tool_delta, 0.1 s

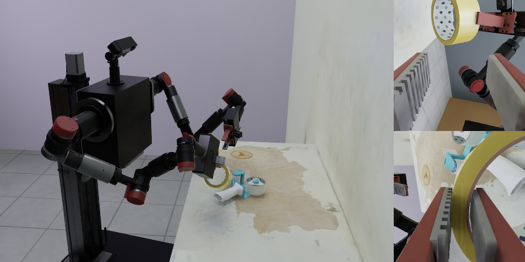R 78 666 1467, 40 58 71, -20 81 -55, 11. L 115 652 1640, -30 28 -91, -10 -96 -26, 35. Base. Head 0 50. Camera 869, 0 34 94, 100 0 0

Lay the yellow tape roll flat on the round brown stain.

R495468470530500504489 L499516545483500500499 E500499
